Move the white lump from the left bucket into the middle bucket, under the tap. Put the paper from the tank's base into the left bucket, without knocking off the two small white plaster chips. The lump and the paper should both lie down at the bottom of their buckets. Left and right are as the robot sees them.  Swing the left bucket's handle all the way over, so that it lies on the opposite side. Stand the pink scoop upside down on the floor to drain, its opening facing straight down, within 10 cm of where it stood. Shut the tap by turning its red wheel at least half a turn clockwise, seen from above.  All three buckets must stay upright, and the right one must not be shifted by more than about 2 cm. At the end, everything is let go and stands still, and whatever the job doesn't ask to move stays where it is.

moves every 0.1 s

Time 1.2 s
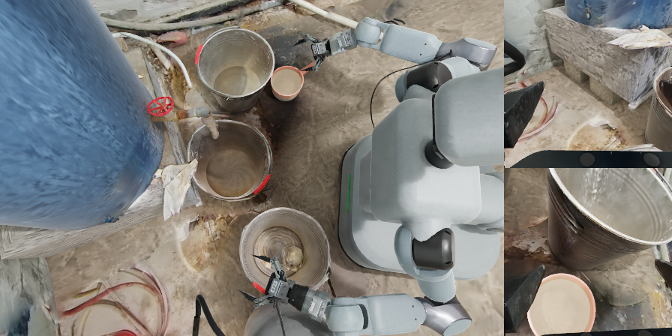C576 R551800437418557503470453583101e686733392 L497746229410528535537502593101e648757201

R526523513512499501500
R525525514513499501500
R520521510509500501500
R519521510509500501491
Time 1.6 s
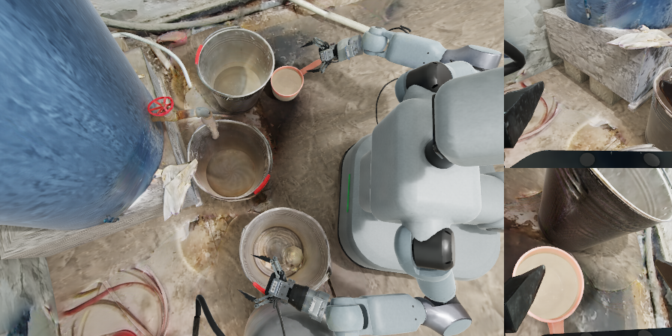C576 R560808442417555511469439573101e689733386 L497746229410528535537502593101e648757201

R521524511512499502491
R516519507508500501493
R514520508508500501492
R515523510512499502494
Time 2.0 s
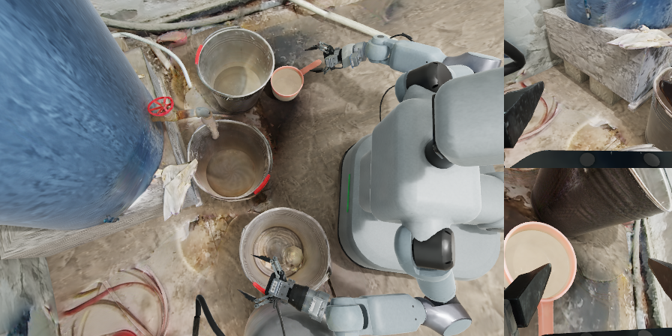C576 R566816446415550518469427561090e690736381 L497746229410528535537502593101e648757201

R516523508508500501500
R515523508508500501493
R515525511512499502493
R516526507509500501495
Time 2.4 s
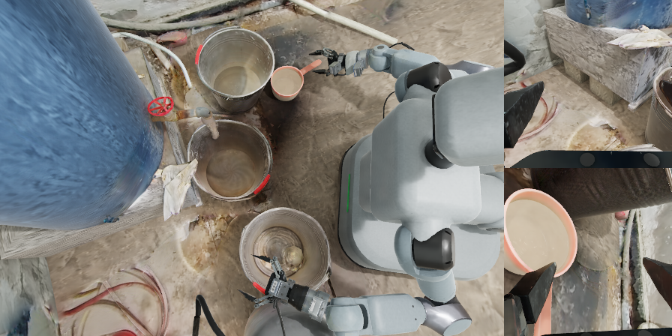C576 R572826449414546524470418549083e688741377 L497746229410528535537502593101e648757201

R516526508509500501493
R516527510512499502494e492511501
R515526508509500501495e493507504
R516527508509500500492
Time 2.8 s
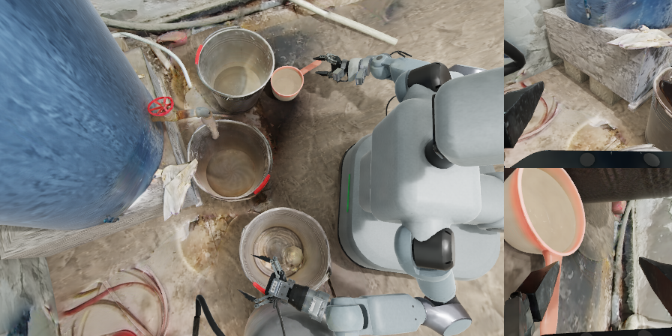C576 R578835452413540529471411535076e685745377 L497746229410528535537502593101e648757201

R514525510511500501493
R516526509510500501500
R511517505505501501500e493505507
R509514505504501500494e494503508
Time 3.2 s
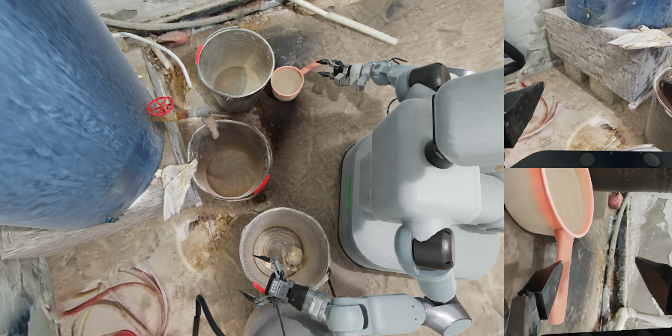C576 R582843455412534534473407523070e681749378 L497746229410528535537502593101e648757201

R507512504505499500494
R508513505505500500500
R506511505504500500500
R505509504503500500500
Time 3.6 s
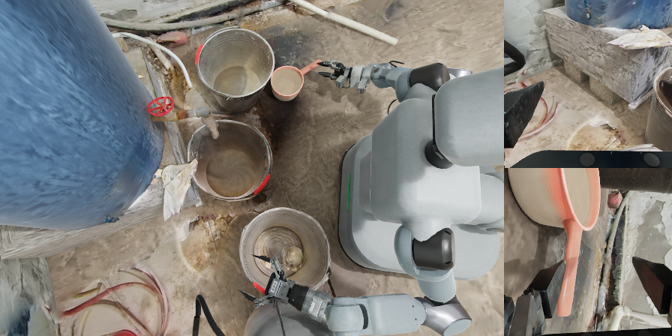C576 R585847456412532535473405517066e679752380 L497746229410528535537502593101e648757201

R504507503503500500500
R504507503503500500500
R504507503503500500500
R504507504503500500500
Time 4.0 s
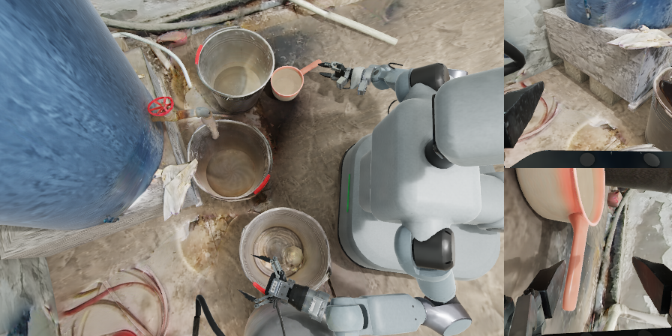C576 R586849457412530536473405513066e677753380 L497746229410528535537502593101e648757201

R502504503
R501502502
hold
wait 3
R492511507
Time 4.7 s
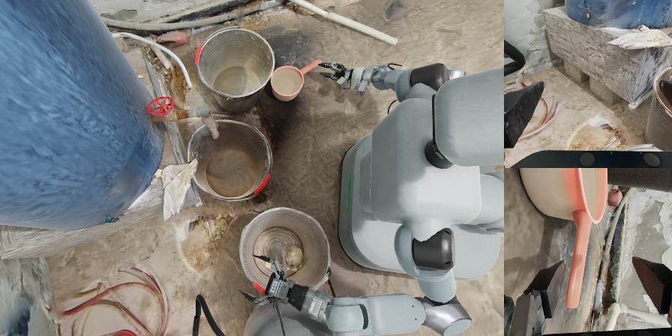C576 R587851458412530536473405512066e674755381 L497746229410528535537502593101e648757201

R485522514500501501500
R488517511
R490514509500501500492
R489514509500501500492
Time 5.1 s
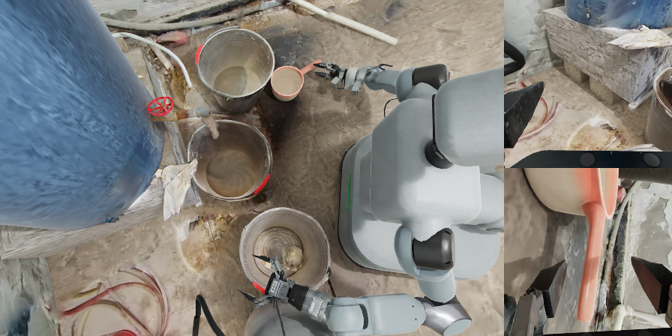C576 R581857462412528537474404512062e665760384 L497746229410528535537502593101e648757201

R488508507500500500494
R491506505499500500494
R491507505499500500495
R488505504
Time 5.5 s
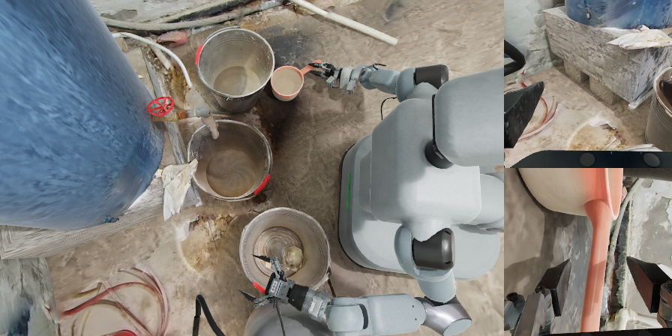C576 R577860465412528537474404512055e659763387 L497746229410528535537502593101e648757201

R494502502
R496503501500500499495
R495504502
R493502503
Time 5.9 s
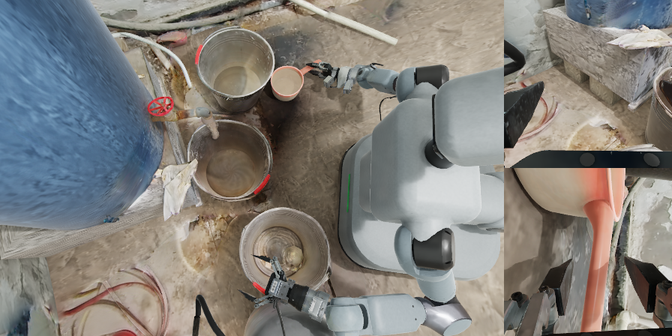C576 R574861465412529537474404512051e657764387 L497746229410528535537502593101e648757201

R494502503
R494503502
R495503502
R497502501500500500460
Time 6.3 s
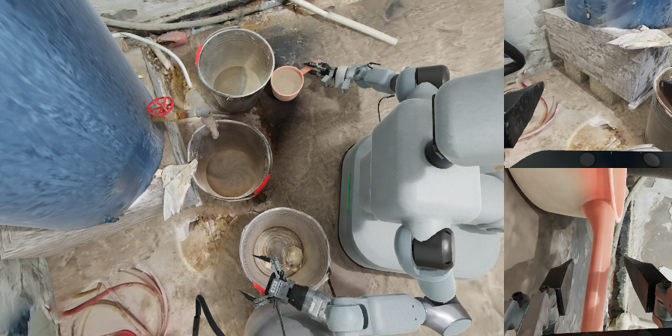C576 R572861466412529537474404512045e655765388 L497746229410528535537502593101e648757201

R500501500500500500460
R500500500500500500461e500498504
R500500500500500500479e500498504
R501502498500500499479
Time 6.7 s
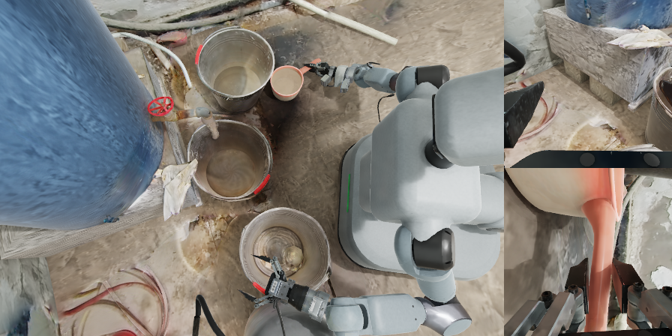C576 R571861467412528538475404511021e654765389 L497746229410528535537502593101e648757201

R502503498499500500479
R502503498
R501503499
hold
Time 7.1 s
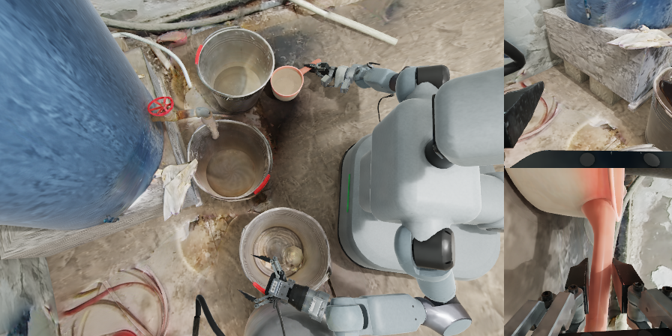C576 R572861467412528537475404512021e655764389 L497746229410528535537502593101e648757201

hold
hold
R502479497
R503457495499500499490
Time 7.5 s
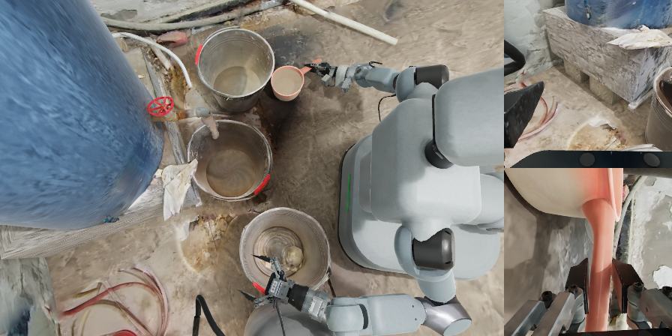C576 R573858466413531538472405514020e661761388 L497746229410528535537502593101e648757201

R508447483496499499490
R508449473494499499482
R512453464492499498484
R513453463491500498484
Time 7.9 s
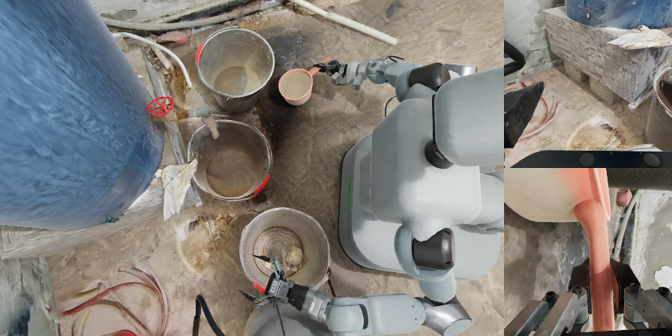C576 R581843454415541534466409525017e682747381 L497746229410528535537502593101e648757201

R504467478482506505484
R495482493474512512490e507493496
R492490502467517515490e499501501
R495494502461519516490
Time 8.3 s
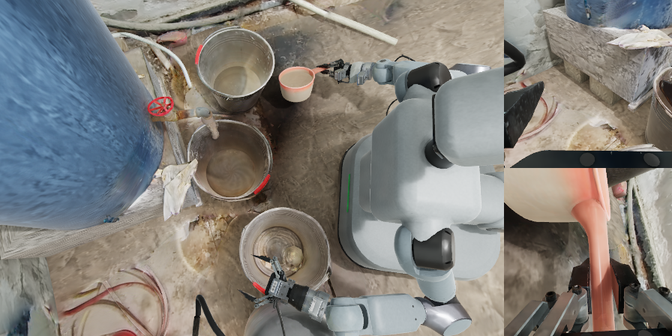C576 R581838450416543533489426567017e687742377 L497746229410528535537502593101e648757201

R496493502458521518490
R496493503457522518490
R497495504456523518490
R497495505455523517490
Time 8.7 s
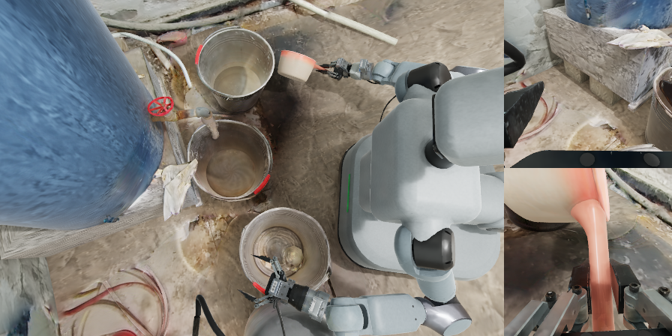C576 R581837448415542532529487595017e687743375 L497746229410528535537502593101e648757201

R497496505455523517490
R497495506456523517490
R497496505456523517490
R497496506455524517490
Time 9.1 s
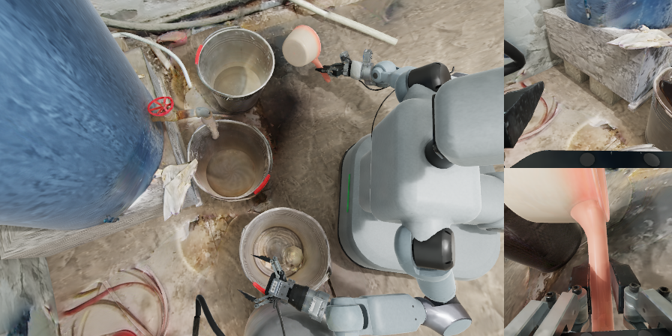C576 R580836448415543532552556564017e686747370 L497746229410528535537502593101e648757201

R497496506457523516490
R497496505459522515490
R497495505465518513490e498504496
R497495505470516512490e500498504
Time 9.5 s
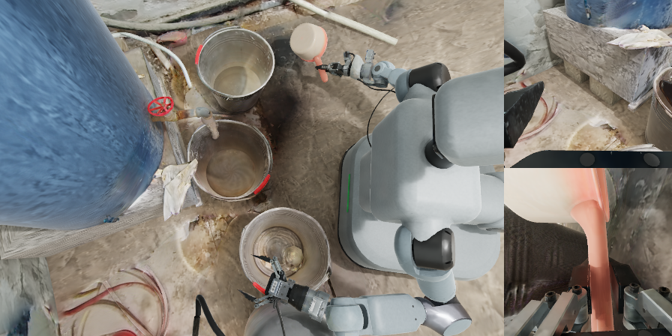C576 R580834450415542533546589505017e684751365 L497746229410528535537502593101e648757201

R492509495484505507490
R485522483495496504490
R484523484497496504490e488506520
R485523486498496504490e488505522
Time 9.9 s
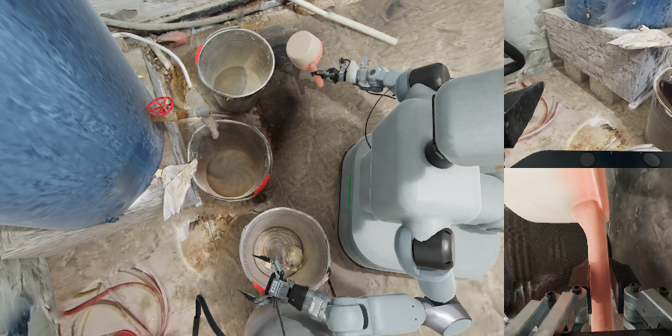C576 R574841444411538526538592496017e680754370 L497746229410528535537502593101e648757201

R485526483498495503490
R485525484498496503490
R484523486498496504490
R483524486498495504490e475514517
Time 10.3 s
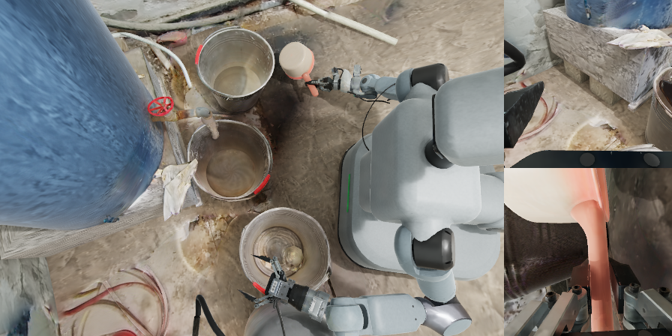C576 R568850436407533518533594497017e673759375 L497746229410528535537502593101e648757201

R485524487498496503490e475513517
R486526487498496503490
R485528486498496503490
R488522492499498502490
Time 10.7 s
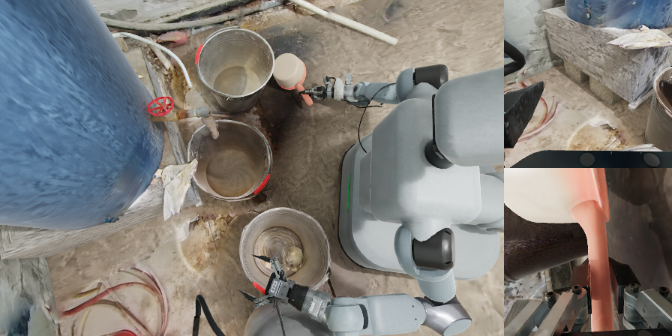C576 R562860429404528510527596496017e662765380 L497746229410528535537502593101e648757201

R494521499
R498523503500500500490
R498522504499500493514
R500519506499501485510
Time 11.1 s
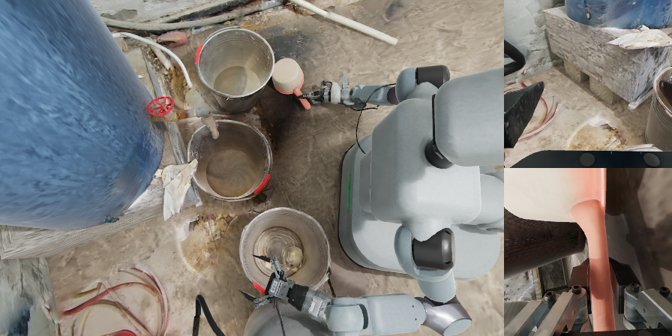C576 R562869428407535509534594495021e656768381 L497746229410528535537502593101e648757201

R500509504500500484532
R497505503500500486526e522485506
R501501502499500485519e523482508
R507500499499499483507
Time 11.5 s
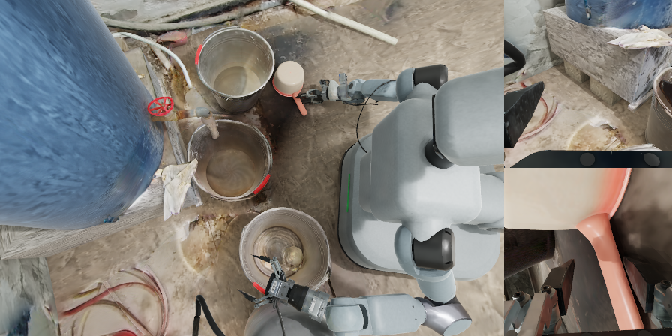C576 R564874428418557508556582493050e665762382 L497746229410528535537502593101e648757201

R508496500499500485500
R506496501500500487500
R504496502500500489500
R500496503500500495500
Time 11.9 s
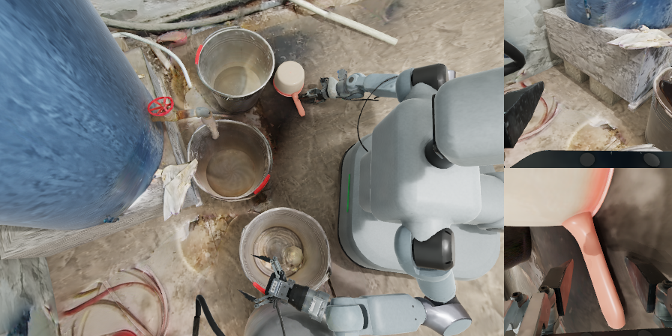C576 R567874427429570507570571492051e671757383 L497746229410528535537502593101e648757201

R501497504500500495500e503492509
R506500503500501491500e504491511
R506499501500500490500
R504499499499500492500
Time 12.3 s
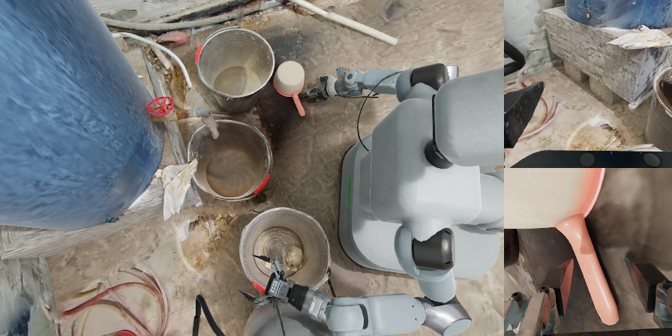C576 R570874427438578506578562491051e672755385 L497746229410528535537502593101e648757201

R501498502500500496500
R499497504
R500499503
R500499503
R499499503
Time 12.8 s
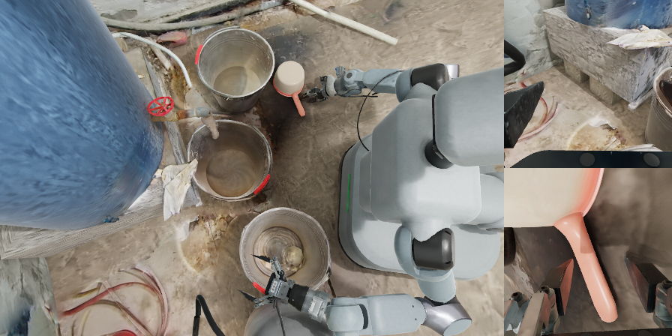C576 R570874427439579506579561492051e672754386 L497746229410528535537502593101e648757201

R499499503
R499499503
R499500502
hold
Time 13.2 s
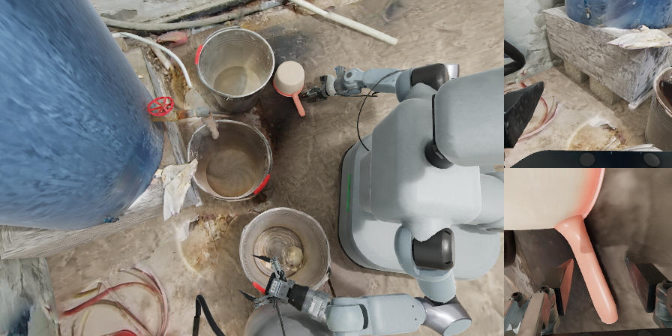C576 R570873428440579506579561491051e672754386 L497746229410528535537502593101e648757201

hold
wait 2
L500500501e499499498
L499498504497502500500e497496492
L499497509493505500500e493492484
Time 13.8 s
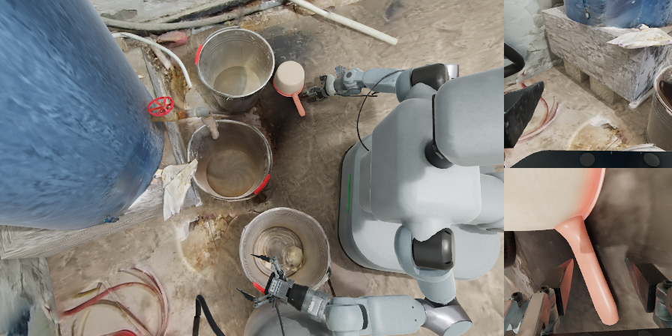C576 R570874428440579506579561491051e672754386 L496746230411529536539505592101e647756199

L498496514490508501500e490488477
L498495517488510501500e487483471
L499496521485512500500e483478465
L499497524483514500500e478473461
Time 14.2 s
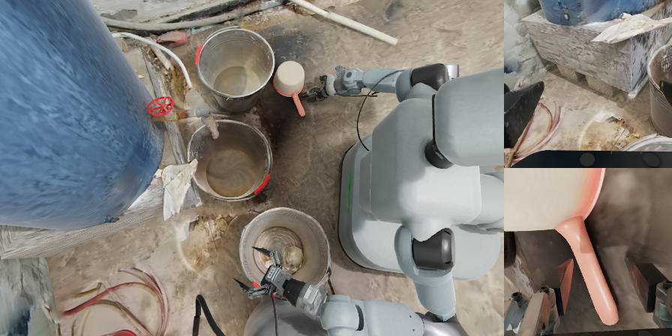C576 R570874428440579506579561491051e672754386 L495744237417535543552522582101e640748186

L500498527481515501500e474468460
L502500529479517501500e470462460
L505503532477519500500e465456460
L507506531475520501500e461451463
